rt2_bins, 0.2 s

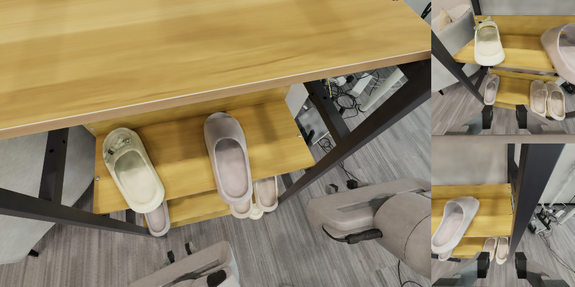R 341 -245 817, 64 0 -77, -1 -100 0, 31. L 301 92 722, 66 12 -74, 18 -98 0, 29. Camera 290 12 1216, 44 -9 -89, -22 -98 -1

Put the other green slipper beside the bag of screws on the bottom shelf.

0 128 128 128 128 128 128 151 140 130 147 129 128 129 120
